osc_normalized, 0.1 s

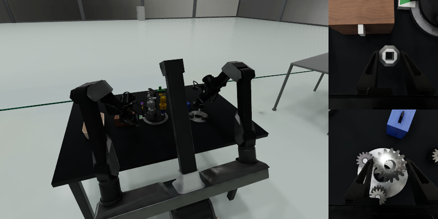R 401 -260 90, 49 37 -79, 60 -80 0, 51. L 338 192 80, 63 -15 -76, -24 -97 0, 34. Camera -512 246 680, 81 -25 -53, -29 -96 0

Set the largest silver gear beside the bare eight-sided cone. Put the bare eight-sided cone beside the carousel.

[-0.019, 0.048, 0.008, 0.014, 0.003, 0.024, 0.15, -0.031, 0.002, -0.032, 0.006, 0.012, -0.004, 0.53]
